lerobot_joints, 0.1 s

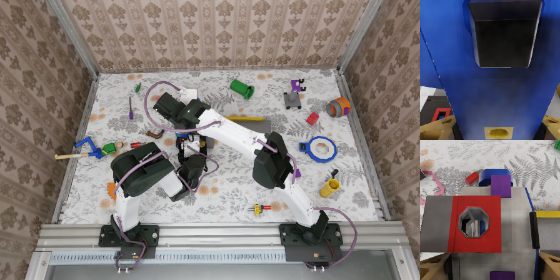R joints 56 133 130 -60 36 49, 384 91 170, 69 -3 -72, -4 -100 0, 56. L joints -50 113 28 65 -48 -15, 333 91 47, 97 -2 -25, -2 -100 0, 48. Camera -158 1 948, 49 3 -87, 0 -100 -3
{"right_j1.pos": 56.2, "right_j2.pos": 132.6, "right_j3.pos": 129.8, "right_j4.pos": -59.8, "right_j5.pos": 36.5, "right_j6.pos": 48.8, "right_grip.pos": 60, "left_j1.pos": -50.1, "left_j2.pos": 113.4, "left_j3.pos": 27.9, "left_j4.pos": 65.2, "left_j5.pos": -48.5, "left_j6.pos": -15.1, "left_grip.pos": 51}

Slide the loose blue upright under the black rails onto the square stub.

{"right_j1.pos": 56.4, "right_j2.pos": 132.6, "right_j3.pos": 129.8, "right_j4.pos": -60.0, "right_j5.pos": 36.6, "right_j6.pos": 48.7, "right_grip.pos": 23, "left_j1.pos": -50.1, "left_j2.pos": 113.4, "left_j3.pos": 27.9, "left_j4.pos": 65.2, "left_j5.pos": -48.5, "left_j6.pos": -15.1, "left_grip.pos": 3}
